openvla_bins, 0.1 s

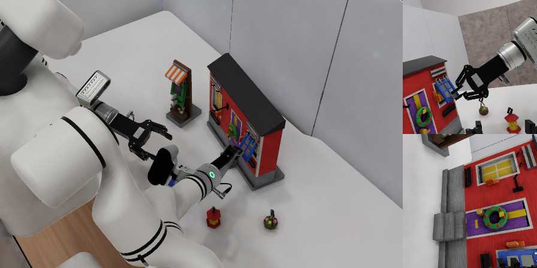R 84 47 1123, 51 -32 80, 39 -75 -54, 12. L -100 30 1148, 86 46 -22, -51 76 -40, 62. Camera 989, 0 -68 -73

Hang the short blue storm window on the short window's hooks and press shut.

128 128 129 129 133 129 38 128 128 128 128 128 128 255
